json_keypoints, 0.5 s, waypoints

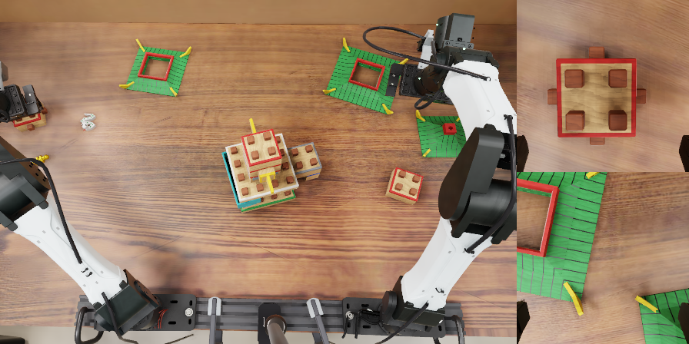R 486 -326 100, 42 -8 -90, -16 -99 1, 93. L 432 588 72, 35 11 -93, 34 -94 2, 94. Camera -7 14 837, 36 2 -93, 2 -100 -1
{"right": {"points": [435.9, -316.2, 208.5, 495.6, -269.8, 99.5, 476.9, -381.4, 100.5]}, "left": {"points": [390.2, 575.3, 184.3, 451.1, 534.8, 73.3, 412.3, 642.1, 71.6]}}

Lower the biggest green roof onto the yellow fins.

{"right": {"points": [484.9, -223.1, 198.7, 558.7, -189.5, 93.2, 519.7, -297.4, 94.0]}, "left": {"points": [390.2, 575.3, 184.2, 451.3, 534.5, 73.3, 412.3, 642.4, 71.5]}}
